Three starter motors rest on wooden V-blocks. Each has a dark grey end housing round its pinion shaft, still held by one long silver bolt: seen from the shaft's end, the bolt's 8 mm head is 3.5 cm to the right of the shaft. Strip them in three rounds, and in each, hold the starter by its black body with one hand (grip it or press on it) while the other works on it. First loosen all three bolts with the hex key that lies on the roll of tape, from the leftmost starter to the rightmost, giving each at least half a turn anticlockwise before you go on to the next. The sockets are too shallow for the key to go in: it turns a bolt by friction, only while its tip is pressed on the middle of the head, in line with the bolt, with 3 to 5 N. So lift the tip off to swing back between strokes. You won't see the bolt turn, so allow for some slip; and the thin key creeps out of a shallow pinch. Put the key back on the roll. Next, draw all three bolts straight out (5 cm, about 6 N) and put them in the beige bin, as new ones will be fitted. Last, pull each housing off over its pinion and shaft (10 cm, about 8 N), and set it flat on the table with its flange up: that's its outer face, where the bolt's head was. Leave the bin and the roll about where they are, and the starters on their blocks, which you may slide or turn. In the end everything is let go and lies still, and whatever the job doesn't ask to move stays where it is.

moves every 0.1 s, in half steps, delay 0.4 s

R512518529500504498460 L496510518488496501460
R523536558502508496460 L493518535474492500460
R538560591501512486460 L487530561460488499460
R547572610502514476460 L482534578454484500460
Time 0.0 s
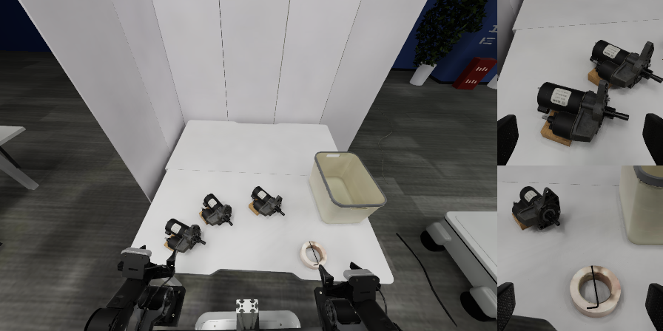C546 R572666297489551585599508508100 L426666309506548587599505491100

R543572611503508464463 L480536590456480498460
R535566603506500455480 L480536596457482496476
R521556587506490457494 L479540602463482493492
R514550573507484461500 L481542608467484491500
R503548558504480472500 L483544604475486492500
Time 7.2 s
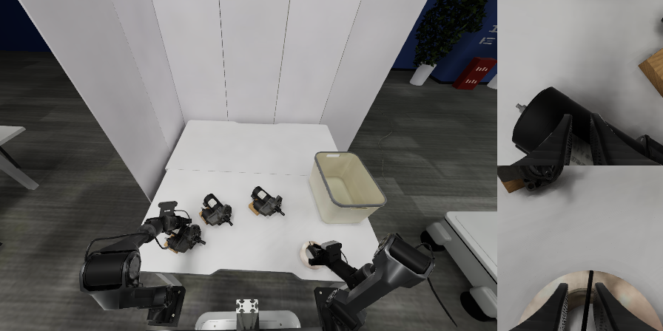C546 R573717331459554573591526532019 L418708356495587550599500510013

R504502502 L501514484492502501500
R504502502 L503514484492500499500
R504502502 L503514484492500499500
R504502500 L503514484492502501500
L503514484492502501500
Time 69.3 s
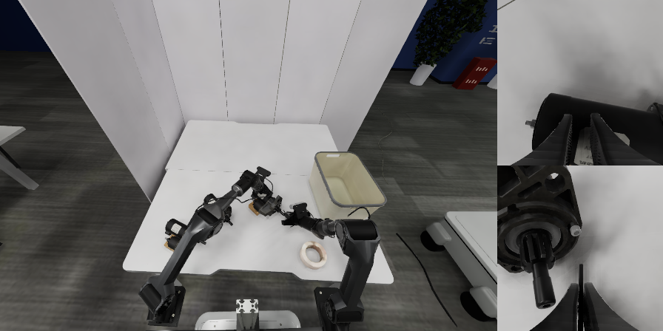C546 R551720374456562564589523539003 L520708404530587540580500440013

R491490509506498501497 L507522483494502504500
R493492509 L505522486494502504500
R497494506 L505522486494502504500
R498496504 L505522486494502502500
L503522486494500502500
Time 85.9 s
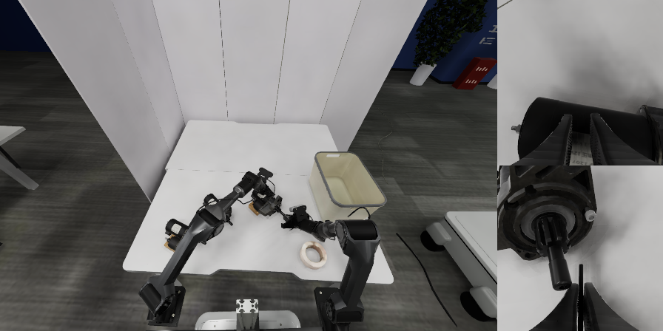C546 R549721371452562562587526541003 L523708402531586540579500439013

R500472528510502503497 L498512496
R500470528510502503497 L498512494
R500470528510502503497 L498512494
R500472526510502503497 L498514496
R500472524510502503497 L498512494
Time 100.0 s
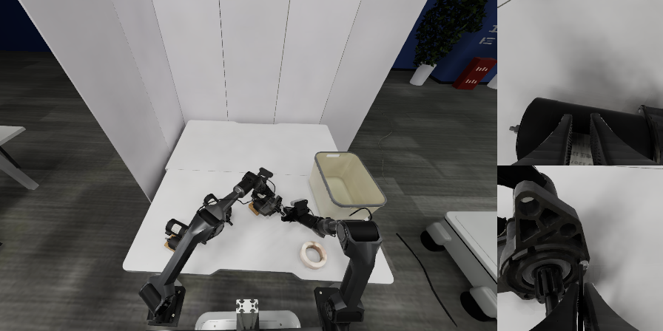C546 R549713377452554569587525542003 L523708402531586540579500438013

R497538488488498497497 L496512496
R497538486488498497497 L496512496
R501536484488500497497 L496512496
R502532480488500495497 L496512496
R502532480490500495497 L496512496
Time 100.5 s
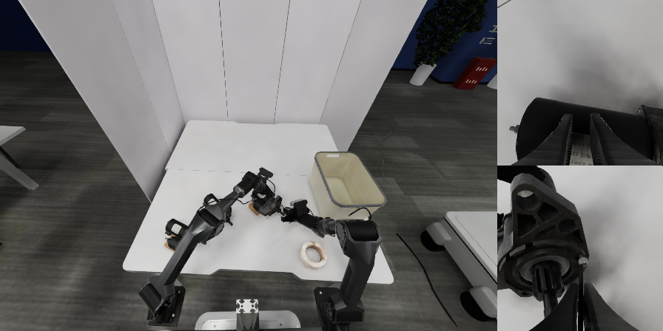C546 R548714378452555568587524542003 L523708402531586540579500438013

R502532480490500495497 L496512496
R502532480490498495497 L496512496
R504528482490500495497 L496512496
R504526482490500495497 L496512496
R505526484492500497497 L496512496
R503524484492500497497 L496512496
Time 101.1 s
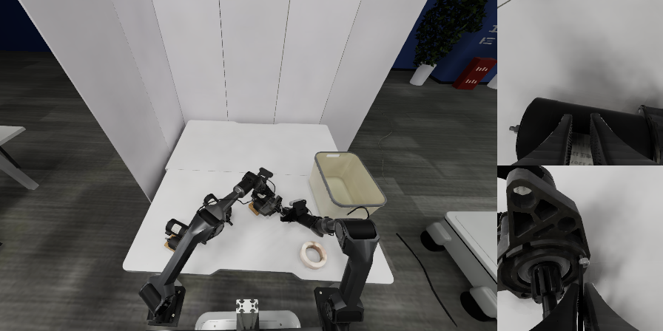C546 R548715378451555568587525542003 L523708402531586540579500438013

R503522484492500497497 L496512496
R503520486492500497497 L496512496
R511526485489500489497 L494512497
R523522492491500483497 L496512496
R522514498493500485497 L494512497
R514500505499500492497 L494512497
R499482514506498501497 L494512497
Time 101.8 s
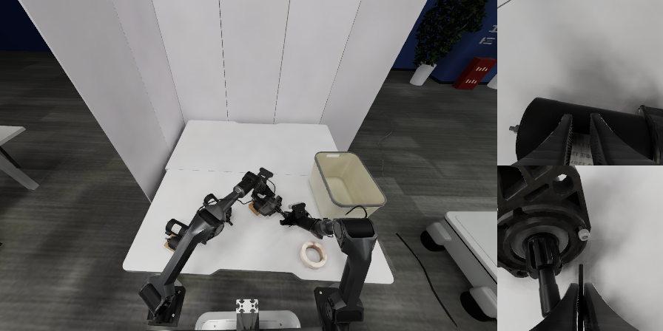C546 R549721374454562563588525540003 L523708402531586540578500438013

R488468519513496507497 L494512499
R488464523515496507497 L496512496
R488462529515496507497 L496512496
R491462531514496505497 L494512497
R493462533514496505497 L494512497
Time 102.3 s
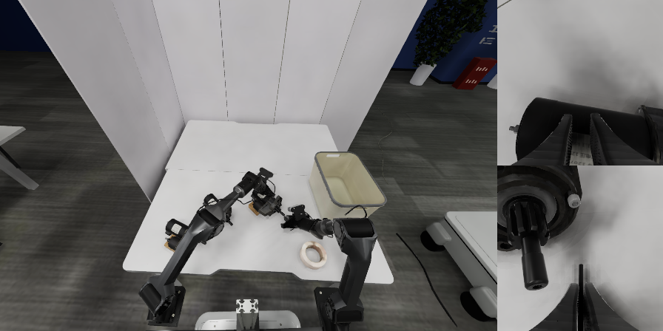C546 R551725371457569559589521541003 L523708402531586540578500438013

R495462533514498505497 L496512496
R495462531514500505497 L494512499
R497464530514500505497 L494512497
R497464530512500505497 L496512496
R498464528512500505497 L496512496
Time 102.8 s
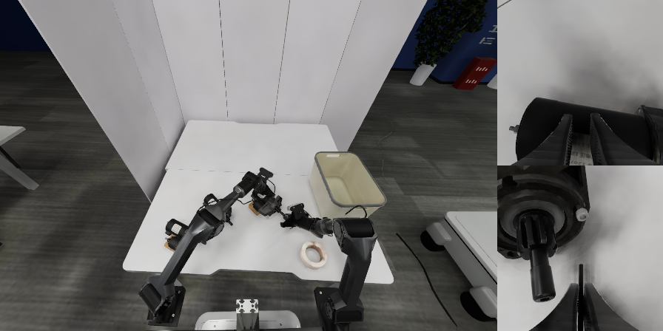C546 R550723373455567560588520544003 L523708402531586540578500438013

R498468524512502505497 L494512497
R498470522510502505497 L494512499
R498470520510500505497 L494512499
R498470520510502505497 L496512496
R500474518508502505497 L494512497
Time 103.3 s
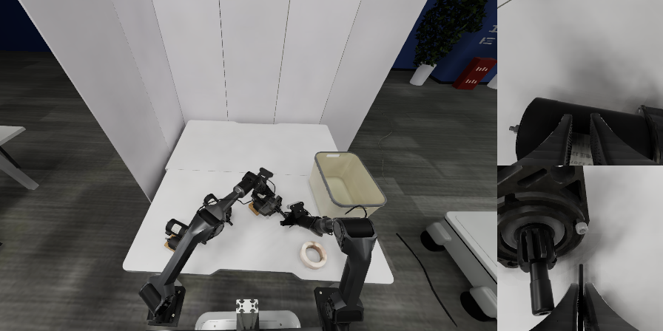C546 R549722375455566561588519544003 L523708402531586540578500438013

R501480514506502503497 L494512497
R503484510 L496512496
R501490506 L496512496
R502494502 L494512497
L494512497
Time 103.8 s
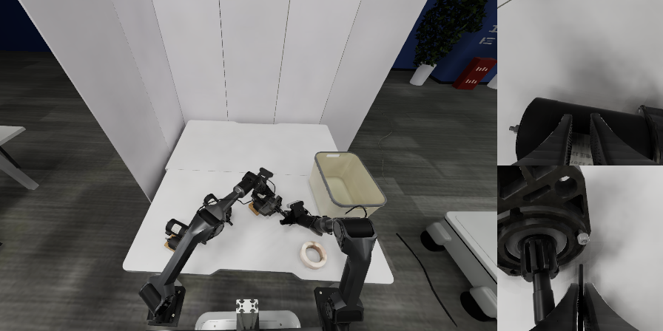C546 R548720376454563562587519545003 L523708402531586540578500438013

L496512496
L494512497
L494512497
R511502485 L496512496
R520502474498504502497 L496512496
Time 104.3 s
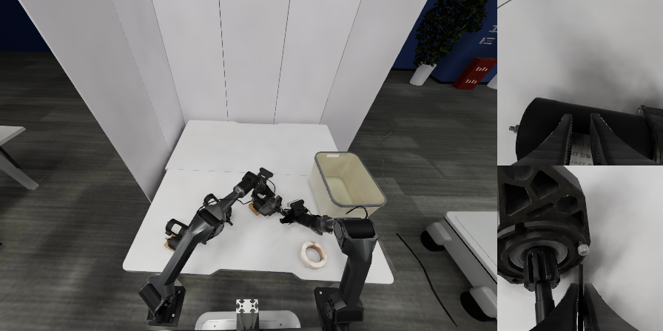C546 R548719377453562563587519546003 L523708402531586540578500438013

R522502470 L496512496
R518506470494508502497 L494512497
R512508473492512505497 L494512499
R506506479492510503497 L496512496
R499508490494504502497 L494512497
R492510499 L494512497
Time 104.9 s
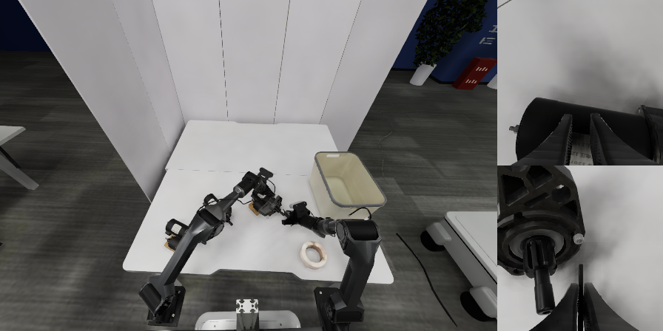C546 R551718374454562564588521542003 L523708402531586540578500438013

R490514503496498502497 L494512497
R488516505 L496512496
R484520505496494502497 L496512496
R484520503498494502497 L494512497
R486518499498494500497 L494512497
